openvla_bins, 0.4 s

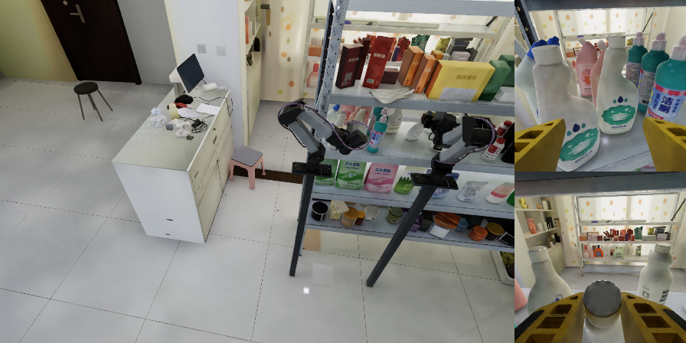R 947 -312 1536, 7 -71 70, 100 6 -5, 30. L 488 -209 1457, 39 -57 72, 92 29 -27, 72. Camera 1031, 0 -72 -69

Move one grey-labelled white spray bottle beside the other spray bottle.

127 132 119 125 129 128 73 128 128 128 128 128 128 196
